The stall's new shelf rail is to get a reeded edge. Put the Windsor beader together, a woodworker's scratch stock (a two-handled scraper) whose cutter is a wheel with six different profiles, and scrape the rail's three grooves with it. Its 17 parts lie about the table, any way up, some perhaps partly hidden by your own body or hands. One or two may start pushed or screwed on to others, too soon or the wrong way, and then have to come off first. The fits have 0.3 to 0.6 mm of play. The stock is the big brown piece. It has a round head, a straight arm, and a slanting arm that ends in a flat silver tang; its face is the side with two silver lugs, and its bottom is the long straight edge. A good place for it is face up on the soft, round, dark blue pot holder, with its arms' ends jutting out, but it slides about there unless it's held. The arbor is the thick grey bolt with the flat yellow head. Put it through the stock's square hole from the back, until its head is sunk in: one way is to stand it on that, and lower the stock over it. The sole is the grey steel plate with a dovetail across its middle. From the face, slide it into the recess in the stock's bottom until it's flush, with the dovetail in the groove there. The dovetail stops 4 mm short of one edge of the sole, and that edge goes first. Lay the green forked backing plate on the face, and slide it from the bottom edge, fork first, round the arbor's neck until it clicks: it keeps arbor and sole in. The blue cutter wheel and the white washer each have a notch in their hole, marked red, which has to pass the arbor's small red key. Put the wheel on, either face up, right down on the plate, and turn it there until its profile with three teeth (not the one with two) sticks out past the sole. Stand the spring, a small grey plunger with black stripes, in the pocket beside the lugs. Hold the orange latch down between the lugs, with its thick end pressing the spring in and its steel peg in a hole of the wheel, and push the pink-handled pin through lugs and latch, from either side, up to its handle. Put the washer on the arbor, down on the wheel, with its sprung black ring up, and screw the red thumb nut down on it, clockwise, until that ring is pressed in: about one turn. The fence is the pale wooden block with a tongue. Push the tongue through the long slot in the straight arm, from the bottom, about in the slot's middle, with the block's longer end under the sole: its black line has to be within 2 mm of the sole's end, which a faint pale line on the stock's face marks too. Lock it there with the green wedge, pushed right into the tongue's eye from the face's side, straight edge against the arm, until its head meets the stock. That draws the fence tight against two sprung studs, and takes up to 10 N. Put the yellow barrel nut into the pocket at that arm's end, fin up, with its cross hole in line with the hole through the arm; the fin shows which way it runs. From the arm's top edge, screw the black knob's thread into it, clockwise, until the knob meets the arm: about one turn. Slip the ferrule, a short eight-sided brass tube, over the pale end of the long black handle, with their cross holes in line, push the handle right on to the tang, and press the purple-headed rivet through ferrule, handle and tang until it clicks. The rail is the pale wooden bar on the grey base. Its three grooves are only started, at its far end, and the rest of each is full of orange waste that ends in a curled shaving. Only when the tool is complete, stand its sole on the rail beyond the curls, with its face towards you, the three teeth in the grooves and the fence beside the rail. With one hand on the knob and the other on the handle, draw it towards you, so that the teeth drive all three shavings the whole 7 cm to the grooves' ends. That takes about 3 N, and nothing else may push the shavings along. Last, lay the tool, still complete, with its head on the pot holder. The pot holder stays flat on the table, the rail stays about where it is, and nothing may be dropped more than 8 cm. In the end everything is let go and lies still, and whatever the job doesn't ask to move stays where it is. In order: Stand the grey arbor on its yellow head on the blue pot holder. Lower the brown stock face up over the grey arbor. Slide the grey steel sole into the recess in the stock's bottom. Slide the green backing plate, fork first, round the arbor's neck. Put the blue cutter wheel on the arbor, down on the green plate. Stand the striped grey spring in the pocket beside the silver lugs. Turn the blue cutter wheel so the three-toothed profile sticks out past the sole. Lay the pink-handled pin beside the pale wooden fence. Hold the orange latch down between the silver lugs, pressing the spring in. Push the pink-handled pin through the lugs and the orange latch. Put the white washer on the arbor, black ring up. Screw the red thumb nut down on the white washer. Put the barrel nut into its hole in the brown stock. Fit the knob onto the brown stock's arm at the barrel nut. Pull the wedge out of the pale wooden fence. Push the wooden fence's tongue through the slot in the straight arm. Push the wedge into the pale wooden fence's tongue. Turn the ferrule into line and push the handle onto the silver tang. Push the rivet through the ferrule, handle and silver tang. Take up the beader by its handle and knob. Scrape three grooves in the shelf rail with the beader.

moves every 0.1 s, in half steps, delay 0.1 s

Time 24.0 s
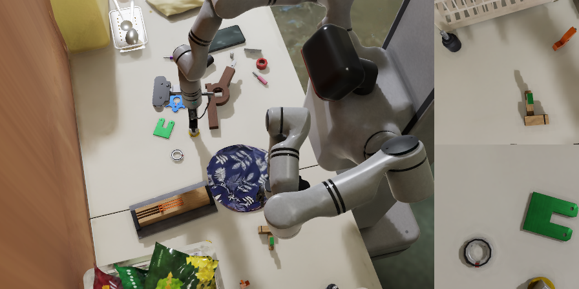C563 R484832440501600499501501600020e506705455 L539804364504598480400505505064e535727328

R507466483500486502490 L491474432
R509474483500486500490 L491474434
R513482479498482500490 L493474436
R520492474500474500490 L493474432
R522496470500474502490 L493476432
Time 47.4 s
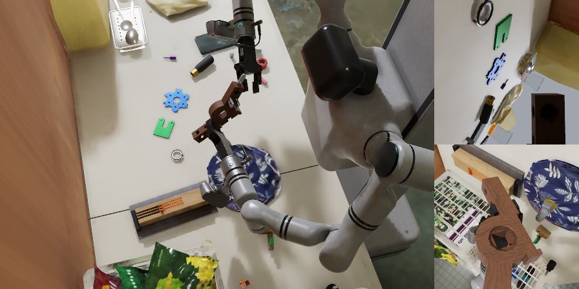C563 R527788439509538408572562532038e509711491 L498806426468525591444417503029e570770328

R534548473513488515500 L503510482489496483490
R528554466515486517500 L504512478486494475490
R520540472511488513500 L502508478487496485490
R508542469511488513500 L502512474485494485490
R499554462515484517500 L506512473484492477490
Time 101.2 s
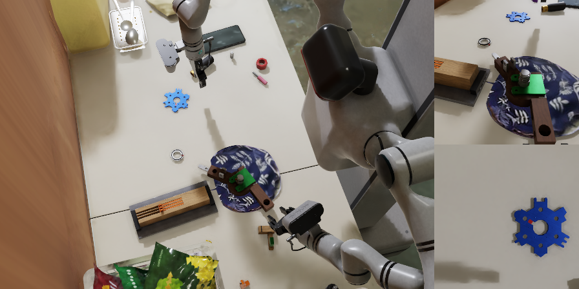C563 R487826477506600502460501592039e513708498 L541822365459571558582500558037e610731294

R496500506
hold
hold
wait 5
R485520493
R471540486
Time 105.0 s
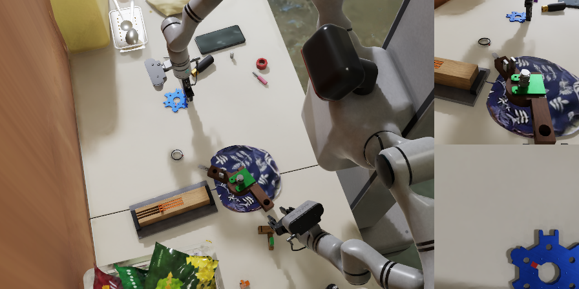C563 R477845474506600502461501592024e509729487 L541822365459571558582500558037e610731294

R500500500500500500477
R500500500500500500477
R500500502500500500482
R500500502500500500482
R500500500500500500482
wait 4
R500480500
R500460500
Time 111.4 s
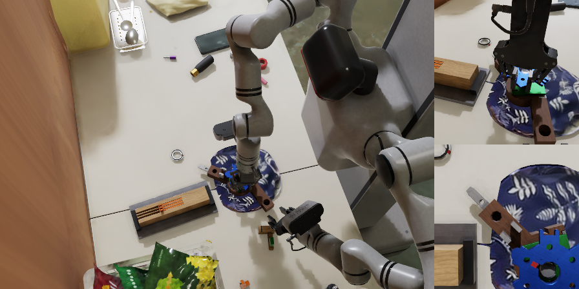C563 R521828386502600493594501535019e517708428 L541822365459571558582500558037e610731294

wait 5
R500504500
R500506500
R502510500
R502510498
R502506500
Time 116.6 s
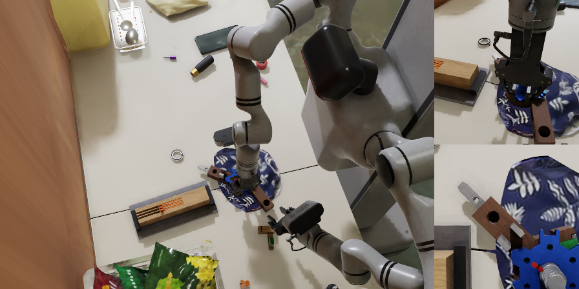C563 R522837386502600493594501534019e517715426 L541822365459571558582500558037e610731294

hold
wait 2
R502502502500492500490
R506502502500482500490
R508502505500474500490
R511504507500468500490
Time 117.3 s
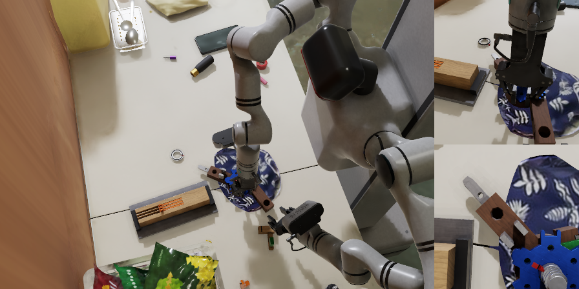C563 R522837386502600493589501545019e517716427 L541822365459571558582500558037e610731294

R513504511500464500490
R515504515502464500490
R513502517502466500490
R513502517502466500490
R513502517502464500490
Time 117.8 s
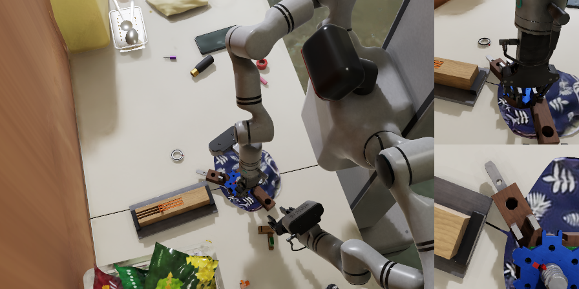C563 R524837387504600493570503571020e516716428 L541822365459571558582500558037e610731294

R511502519502464500490
R511502519502466500490
R509502519504468500490
R507502518504474498490
R507502516502482498490
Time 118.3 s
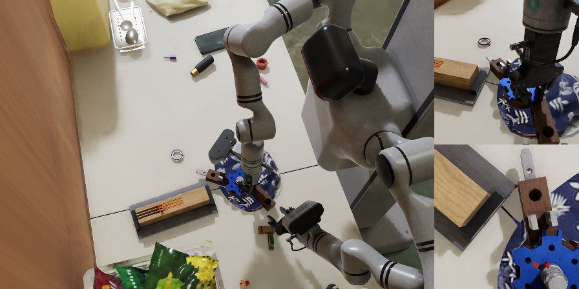C563 R526837389505600495545502589020e515717429 L541822365459571558582500558037e610731294

R505502512502492500490
R503502510
R503504510
R503504510
R503502510
R503502510
R503504510
R503504510
R503502510
R503502510
R503504510
R503504510
R503502510
R505498510500496496490
R505496510495494492490
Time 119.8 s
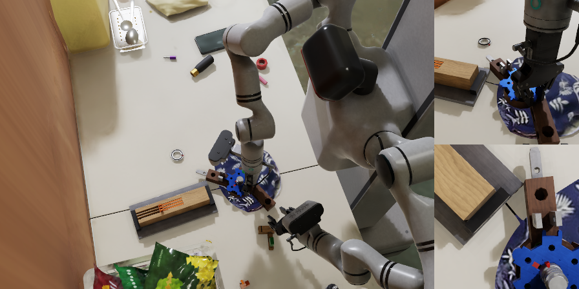C563 R527837390506600494541503591019e514717431 L541822365459571558582500558037e610731294

R503496508498498494490
R500498506
R502498506
R502498506
R502498506
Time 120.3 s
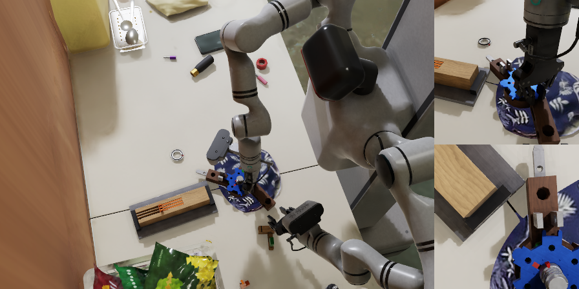C563 R527837390509599493540503592019e513717433 L541822365459571558582500558037e610731294

R502500506
R502500504
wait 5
R500500500500500500514
R500500500500500500506
hold
hold
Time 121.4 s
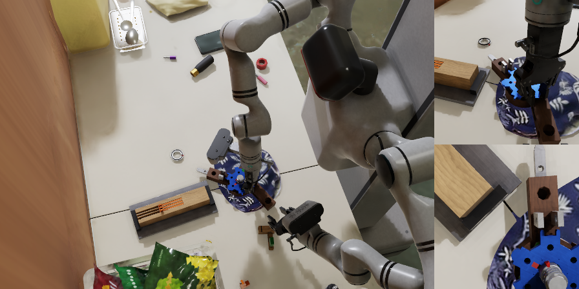C563 R527836391509599493540503592025e513717433 L541822365459571558582500558037e610731294

hold
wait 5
R498500498500500500475
R498500498500500500475
R500500498500500500482
R500500498500500500482
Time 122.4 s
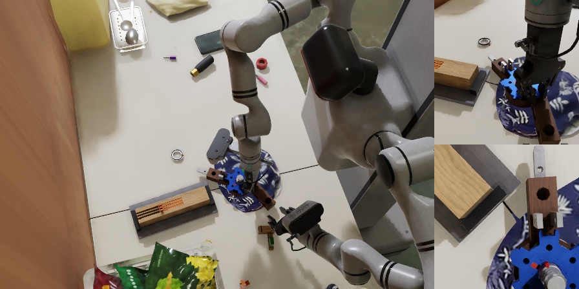C563 R527837391509599494540502592019e513717433 L541822365459571558582500558037e610731294

R500500498500500500482
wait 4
R500500502500496500490
R500500504500490498490
R500500502500494498490
hold
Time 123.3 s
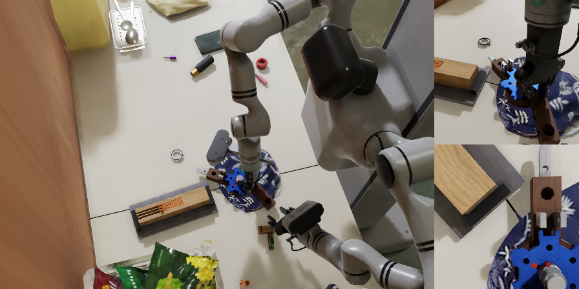C563 R527837391510599494536502593019e513718433 L541822365459571558582500558037e610731294

hold
hold
R500500500500500500514
R500500500500500500506
hold
R500500506
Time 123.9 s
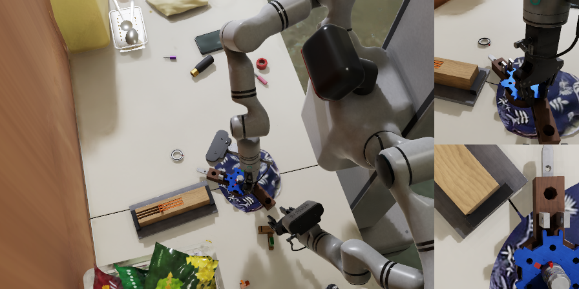C563 R527837391510599493536503593025e513718433 L541822365459571558582500558037e610731294

R500500506
R500500504
hold
hold
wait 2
R498478504 L483506517504502494500
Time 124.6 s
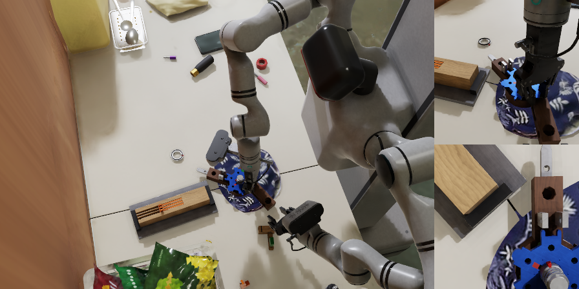C563 R527837391510599494536502593024e512717434 L541822365459571558582500558037e607732294

R496454504 L468514532509504487500
R491454515 L451516544511506487500
R490468533498498502500 L452520552515504483500
R489476545 L450518554515506483500
R490484551498498502505 L452516554515504483500
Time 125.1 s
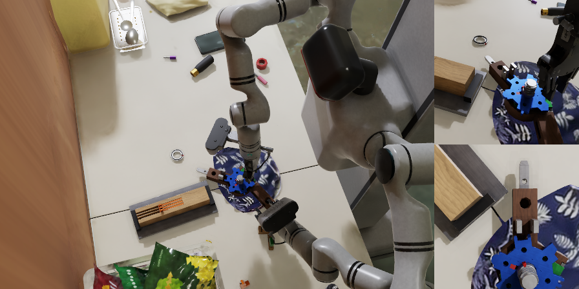C563 R527829400510599496534501594024e510710439 L531828374471570565581481555037e592740295

R490492559498496504505 L452514552515504485500
R493494563498496504500 L456516551515504483500
R495494538 L471508538509502489500
R493494539496498500500 L480502530508504493500
R494494551496496500500 L482508521507502491500
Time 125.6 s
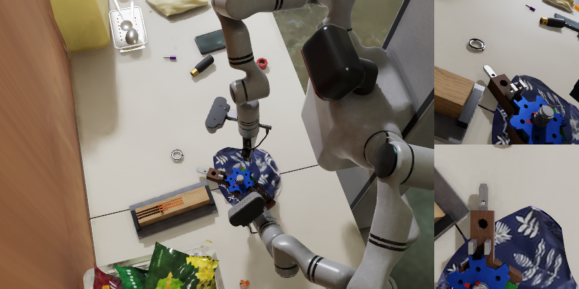C563 R525828414508600495531502595029e508703448 L523831383481566572579467551037e577749301

R493494569500496502500 L476506526507502491500
R495494538 L485502521506502494500
R495496538498498502500 L493498511
R496496552496496502500
R495496567498496502500
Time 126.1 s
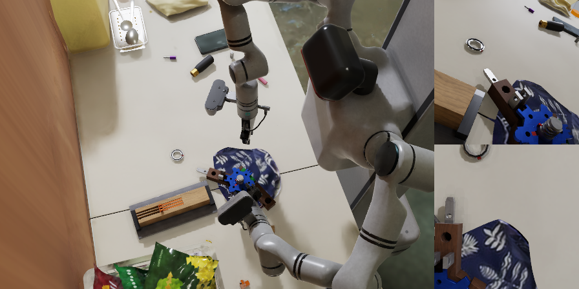C563 R524827431507600497528501596029e507700457 L519832386484565575578462549037e573752304

R495494538
R495494538498496502500
R496496552
R495496567498496502500
R495496540
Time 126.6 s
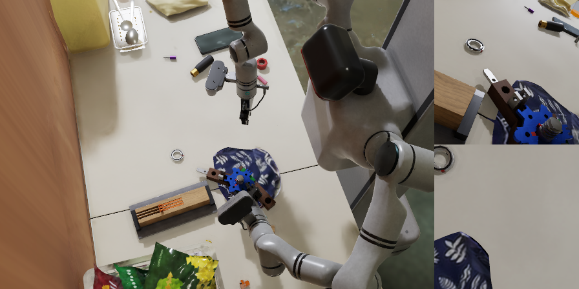C563 R523827446506600497524501597029e507697468 L519832387484564575578462549037e573752304

R495496540498498502500
R496496554
R495496569500498502500
R495496540
R495496540498498500500
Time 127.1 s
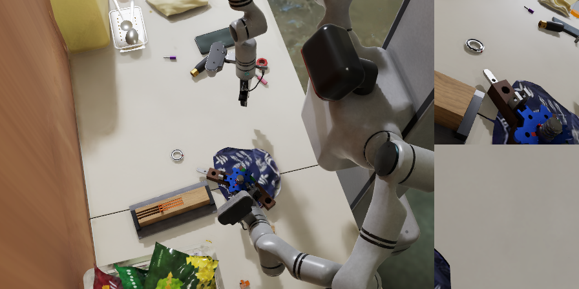C563 R523826461504600498522501597029e509695481 L519832387484564575578462549037e572752305

R496496554498496502500
R491496567500498504500
R495498542
R493498543498498502500
R492496555
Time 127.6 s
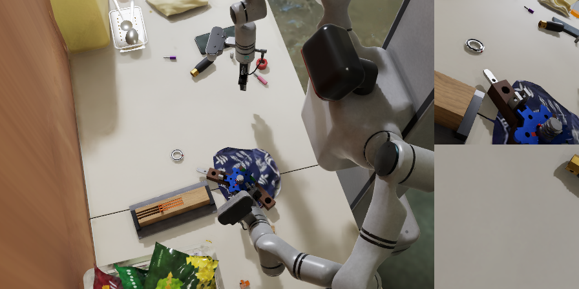C563 R522826474504600498518501598029e513693490 L519832387484564575578462549037e572752305

R491496571500498502500
R489496539
R491496541498498502500
R490496553498496504500
R489496569500496504500
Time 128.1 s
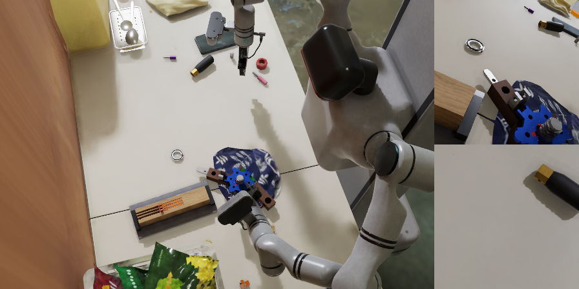C563 R521825491502600500515500599029e517690494 L519832387484564575578462549037e572752305

R493498543
R493498539498498502500
R493498541496496502500
R494498549
R492498533498498502500
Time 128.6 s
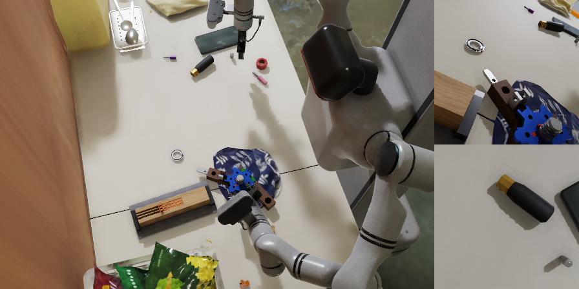C563 R521825504501600500513500599029e519689498 L519832387484564575578462549037e572752305

R494498525
R495498518500498502500e511500515
R495498514e511500515
R493498515
R493500511498498502500
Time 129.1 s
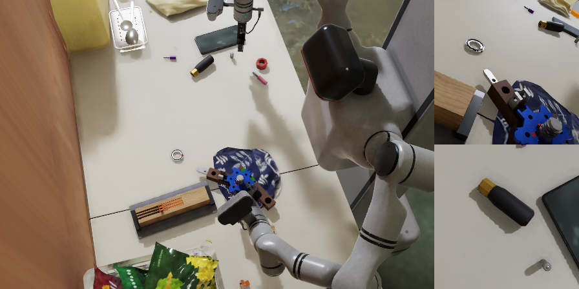C563 R520824510501600501511499599029e521690501 L519832387484564575578462549037e572752305

R497500510
R497498510
R495498508
R494500504
R496500496
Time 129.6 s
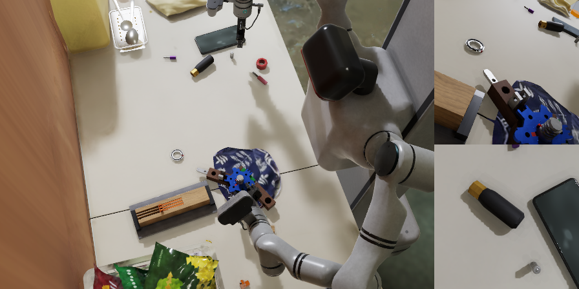C563 R520824514500600500511500599029e522690502 L519832387484564575578462549037e572752305

R498500494
R498500494
R496500494
R496500494
R496500494
R498498496
hold
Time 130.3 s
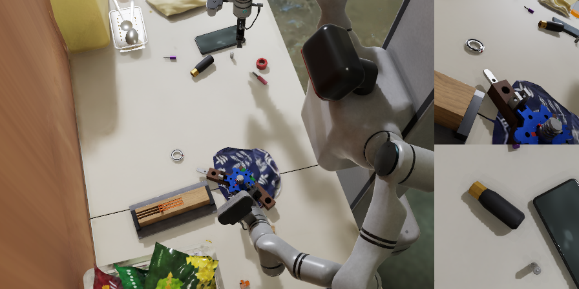C563 R520824513500600500511500599029e521691502 L519832387484564575578462549037e572752305

hold
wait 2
R486524501
R474546504
R478556502
R488550499
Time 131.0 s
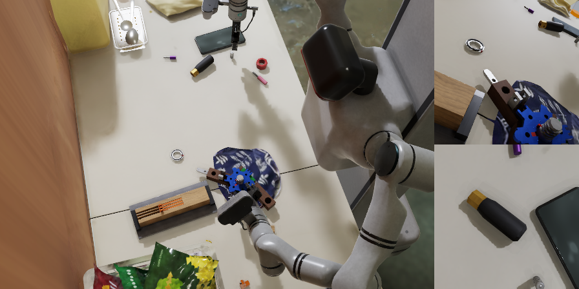C563 R515831514499600500511500599029e519696502 L519832387484564575578462549037e572752305

R494534498
R498528498
R498528498
R502522498
R502518500
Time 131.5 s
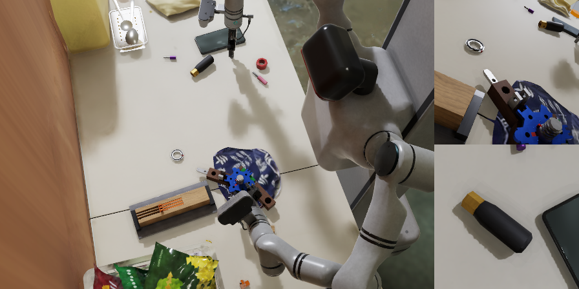C563 R513838514500600500511500599029e517704502 L519832387484564575578462549037e572752305

R502518500
R502518500
R502518500
R502514500
R502512500
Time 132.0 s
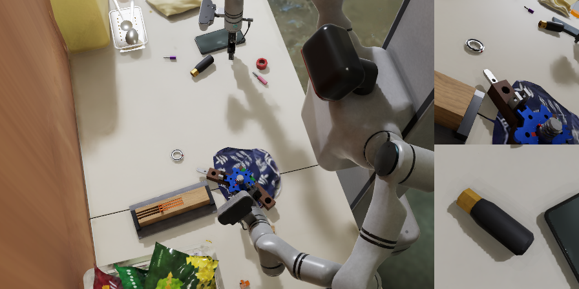C563 R513842513500600500511500599029e516707503 L519832387484564575578462549037e572752305

R502510502
R500508498
R500504498
hold
hold
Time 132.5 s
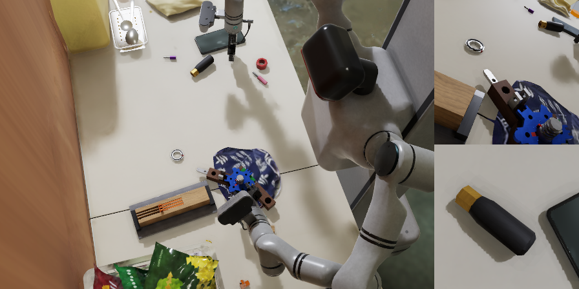C563 R514843513500600500511500599029e516708503 L519832387484564575578462549037e572752305

R500502500500500500471
R500502500500500500471
R500502500500500500483
R502500500500500500490
R502500500500500500490
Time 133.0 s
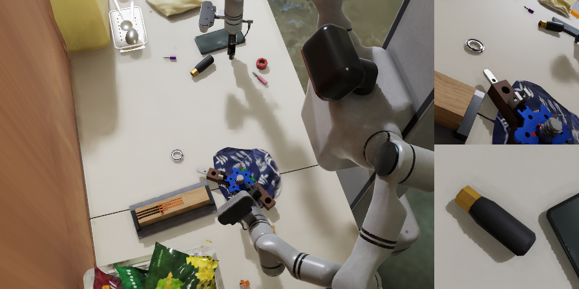C563 R513843514500600500511500599011e516708503 L519832387484564575578462549037e572752305

R500500500500500500490
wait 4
R500482500
R500464500
R492450501
R486446501
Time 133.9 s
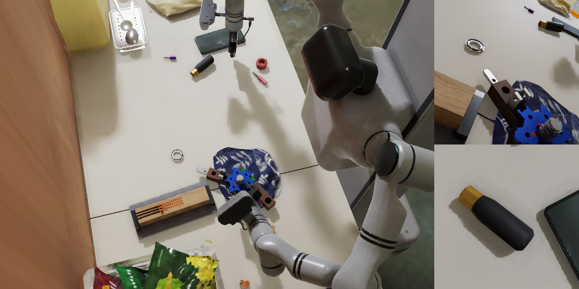C563 R514837514501600500511500599011e516703501 L519832387484564575578462549037e572752305

R464438503
R444430504500498506490
R424450502501496510490
R422472504501498510490
R430484505503498510490
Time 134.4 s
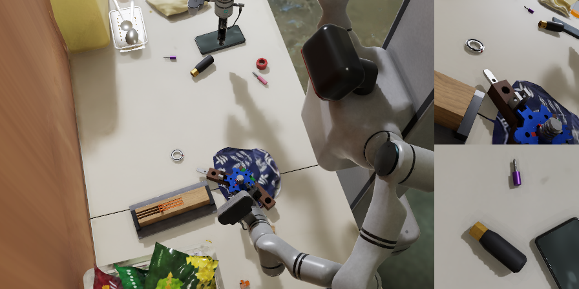C563 R501824515496600500511500599011e515695495 L519832387484564575578462549037e572752305

R434492503503498510490
R430498505503498510490
R434502505503498508490
R462524503
R486540501
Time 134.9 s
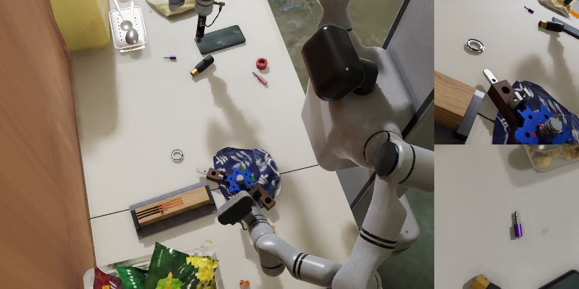C563 R485825517488599503510499599011e512698492 L519832387484564575578462549037e572752305

R498538500
R498530500e499524512
R500528500e501520514
R502524504
R500514504
